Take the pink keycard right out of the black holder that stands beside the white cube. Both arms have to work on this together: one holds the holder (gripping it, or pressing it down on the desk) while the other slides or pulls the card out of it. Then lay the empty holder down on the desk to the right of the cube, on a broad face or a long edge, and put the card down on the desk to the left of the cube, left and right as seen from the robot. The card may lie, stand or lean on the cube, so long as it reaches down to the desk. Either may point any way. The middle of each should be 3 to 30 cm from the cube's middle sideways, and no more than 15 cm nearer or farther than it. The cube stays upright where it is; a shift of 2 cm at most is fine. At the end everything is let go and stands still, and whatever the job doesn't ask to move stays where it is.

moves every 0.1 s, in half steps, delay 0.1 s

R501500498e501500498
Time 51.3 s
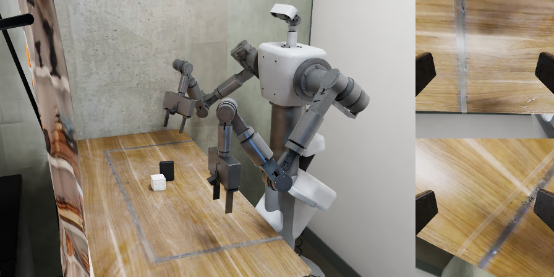C519 R455680800475597492417483554094e492667846 L513677589498600500462499593094e562657595

R500500489496504500500e502502494 L499496497
R498500482492510499500e502504490 L498496499
R496502475489514496500e502506484
R495502468485520494500e501506479
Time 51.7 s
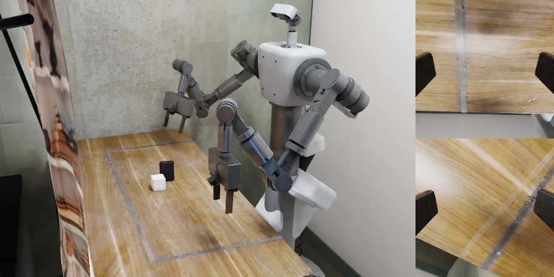C519 R454680799476597491421486559094e492667844 L513677589498600500462499593094e562657595

R493502461483524494500e503506475
R493502457482528491500e502508471
R493502450478532490500e504508465
R492500446477534487500e505508463
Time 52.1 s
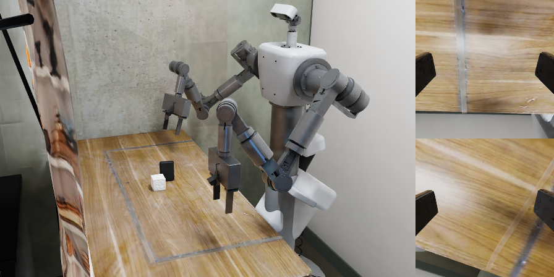C519 R452681791479596483435499576094e493668839 L513677589498600500462499593094e562657595

R494500442476538485500e504508461
R494502440477540483500e506508460
R494502436475542480500e507508458
R495500434474544478500e508508454
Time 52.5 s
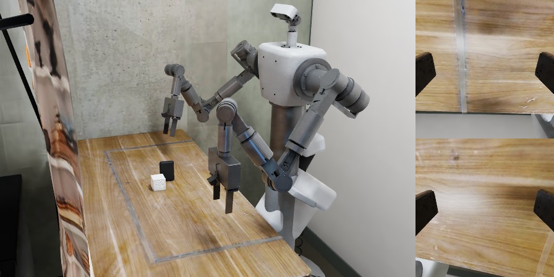C519 R451681780484595473463520591094e493669831 L513677589498600500462499593094e562657595

R493500431475546476500e509508452
R496500430476546474500e511506453
R499500427475546469500e512506451
R499500429478546468500e512504451
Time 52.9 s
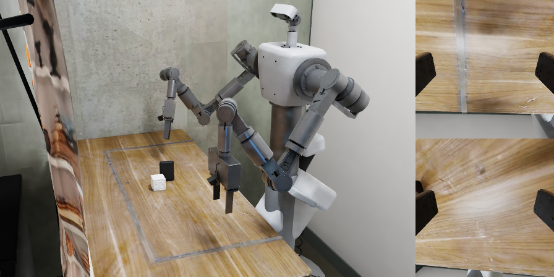C519 R449681766490591461503540592094e495671821 L513677589498600500462499593094e562657595

R499500427478546466500e514504450
R502500430480546467500e516504452
R505500429481544465500e517504453
R507500430482540463500e517502455
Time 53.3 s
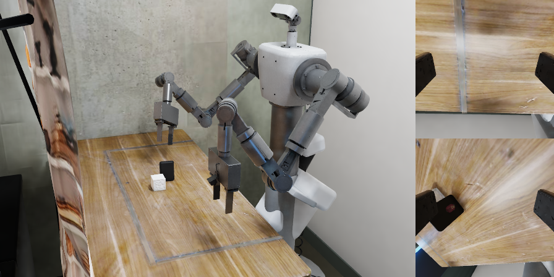C519 R449682752497586450546546576094e497671811 L513677589498600500462499593094e562657595

R508500433483540464500e516500457
R509500435486538463500e516500457
R510500440488534464500e515498461
R509500441489532466500e516498463
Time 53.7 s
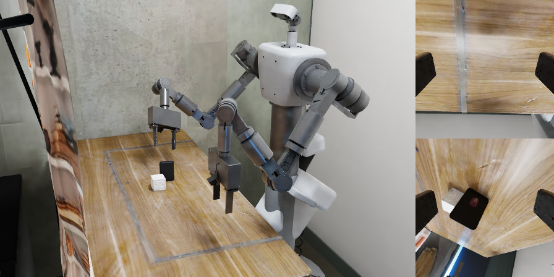C519 R450682739504581441578534552094e500671802 L513677589498600500462499593094e562657595

R510500444490530469500e518498464
R512498451491526471500e516498470
R513498454491522471500e513498471
R511500459493520474500e512498474
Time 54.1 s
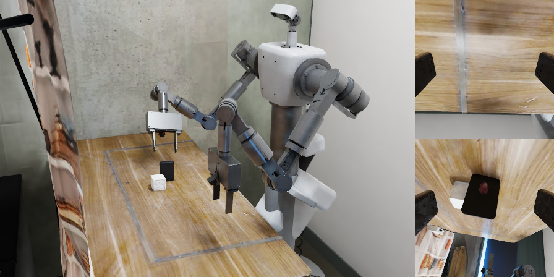C519 R452682728509575435594515531094e503670796 L513677589498600500462499593094e562657595

R509500465495516479500e510498478
R507498470497512484500e508498484
R506498479497508490500e507500488
R503498486498504495500e507502494
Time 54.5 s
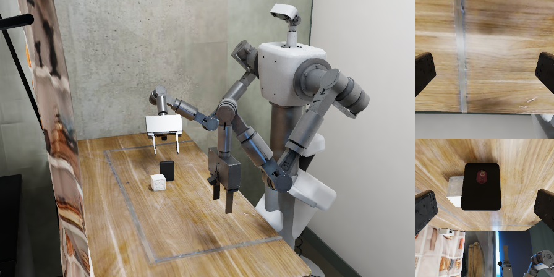C519 R454683722513572432598501520094e504670792 L513677589498600500462499593094e562657595

R503498492e505502498
R501498496
hold
hold
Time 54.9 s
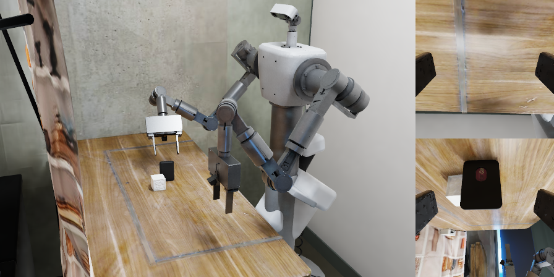C519 R454683721513572432598499519094e505669790 L513677589498600500462499593094e562657595

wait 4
R498524470498500499500e517500477
R503572412e545494436
R514582399500496500500e552492428
R516542446e527494461
R507508488
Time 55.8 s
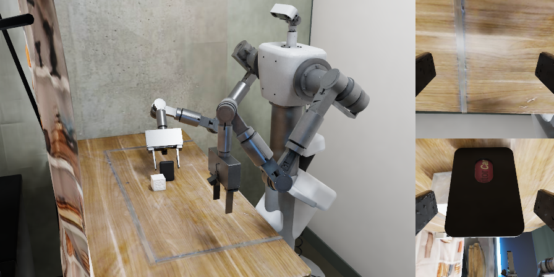C519 R456695706515571431598499521094e512669781 L513677589498600500462499593094e562657595

R499500502
hold
hold
R500500500500500500460
R500500500500500500460
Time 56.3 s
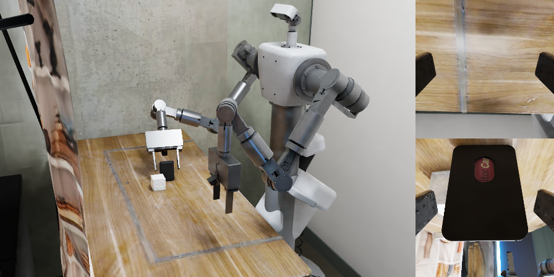C519 R456695705515571431598500521085e512668780 L513677589498600500462499593094e562657595

R500500500500500500460
R500500500500500500460
R500500500500500500460
R500500500500500500460
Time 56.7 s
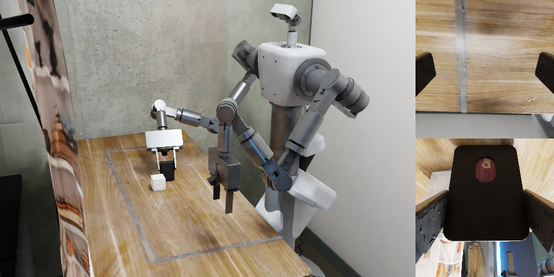C519 R456695705515571431598500521064e512668780 L513677589498600500462499593094e562657595

R500488500
R500476500
R500472500
R500472500
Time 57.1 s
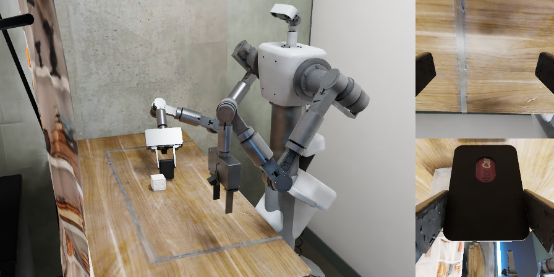C519 R455692706514571431598500520064e511668780 L513677589498600500462499593094e562657595

R500474500e482498513
R500474500e479500516
R498472499
R498472499
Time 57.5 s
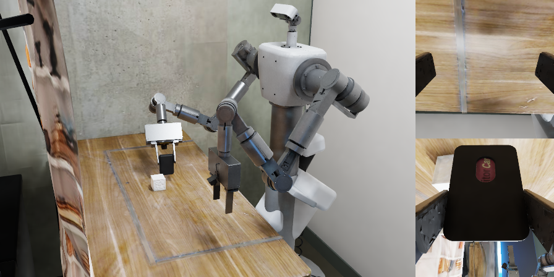C519 R455686705514571431598500520064e508667781 L513677589498600500462499593094e562657595

R500484500495468532490
R500496500486434565490
R499502502486426572490e471512555
R497502503486426574490e469510555
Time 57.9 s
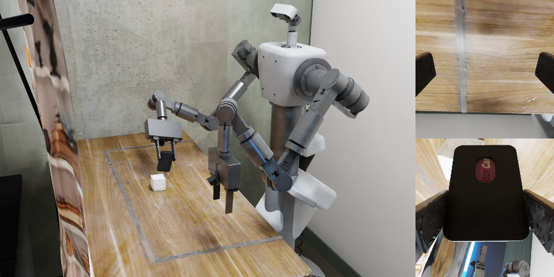C519 R455683705514571431582531549064e505667785 L513677589498600500462499593094e562657595

R499502502486426574490
R499500502486428572490
R499500502486428572490
R497500501486426572490
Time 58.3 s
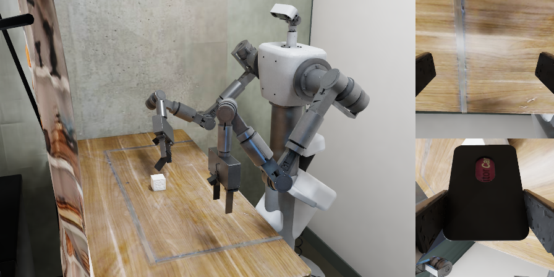C519 R455683705514571431515568572064e499668795 L513677589498600500462499593094e562657595

R497500501486426574490
R497500501486426574490
R499502502486428572490
R499500502486428572490
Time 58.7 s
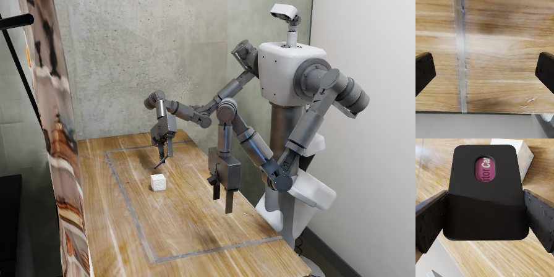C519 R455683705514571431438561550064e494667803 L513677589498600500462499593094e562657595

R499500502486426572490
R497500501486426574490
R497500501492460540490
R497500501499492508490
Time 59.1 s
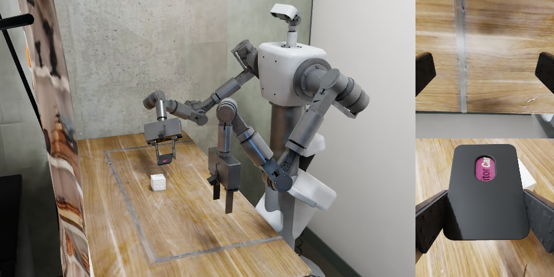C519 R455683706514571431402521502064e490666809 L513677589498600500462499593094e562657595

hold
hold
hold
R504504500499496502490e497500508
R518514496496482511490e488496526
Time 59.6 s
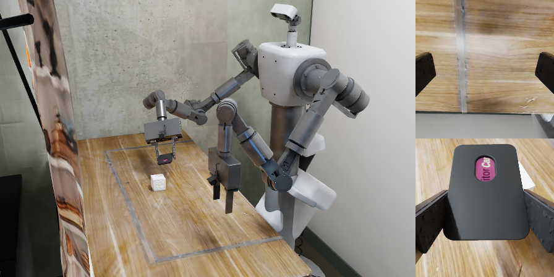C519 R455683705514571431402519499064e489665810 L513677589498600500462499593094e562657595

R534526495493468519490e479492545
R544542501495464519490e475488555
R541548509494466517490e476486559
R534546517495472513490e478486554
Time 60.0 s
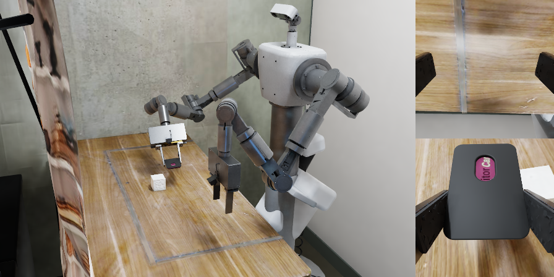C519 R463690705521570432403505476064e485664819 L513677589498600500462499593094e562657595

R520530514497484508490e487490534
R506512507499494502490e494494515
hold
hold
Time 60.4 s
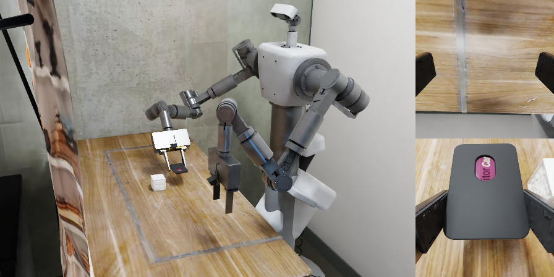C519 R467695707525570433406500465064e483662825 L513677589498600500462499593094e562657595

hold
hold
L493504506501504503500e499502502
L473512526502518505500e499504508
L449522558505534510500e496508518
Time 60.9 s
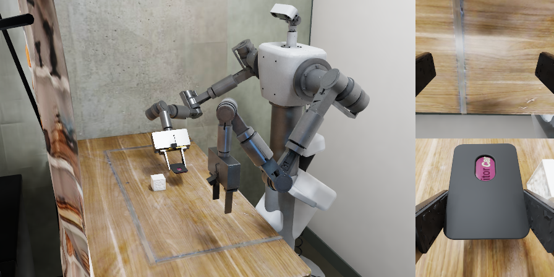C519 R467695707525570433406500465064e483662825 L511677590497600500465498594094e562657596

L427530593509550516500e495514526
L419536621512560519500e495516532
L414538652514570525500e494518540
L419534677517574528500e495520543
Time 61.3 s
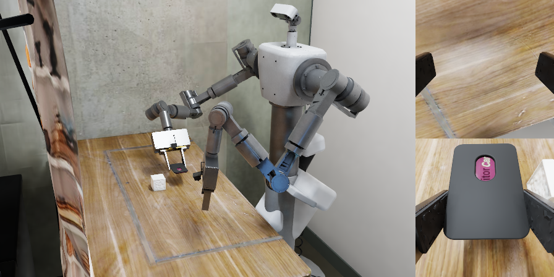C519 R467695707525570433406500465064e483662825 L495683612485598511506490599094e561660602

L429528698519574530500e495520547
L442518715522576534500e496520552
L460508722523572536500e496520550
L476498713523564536500e499518549
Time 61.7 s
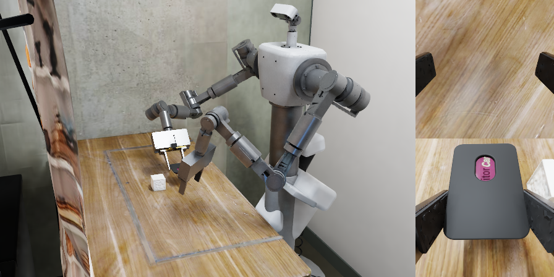C519 R467695707525570433406500465064e483662825 L481688655475590537562485577094e560664612

L492492700522558534500e500516547
L503484676520548531500e499512542
L510482645518538526500e500510534
L510484604515528518500e499506525
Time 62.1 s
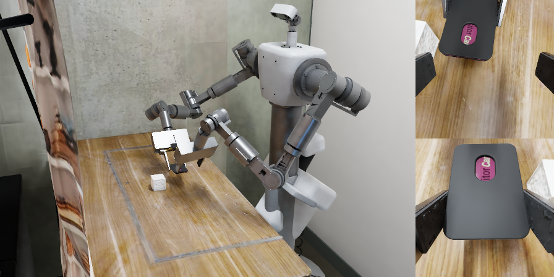C519 R467695707525570433406500465064e483662825 L479686695474576560589495544094e560667620

L506490558509514510500e499504515
L504496523503504503500e500502506
L502500505
L500500500
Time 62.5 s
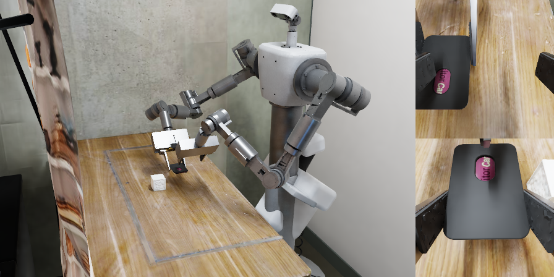C519 R467695707525570433406500465064e483662825 L480684706476571566594499535094e560668623

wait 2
L496510505
L494520511502502501500
L495522513
L497516509502500501500e503500486
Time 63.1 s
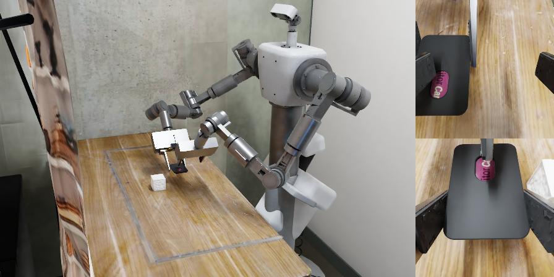C519 R467695707525570433406500465064e483662825 L480687707476570567594499535094e560668624

L499514504e501498479
L498516499
L498516499
L500514500
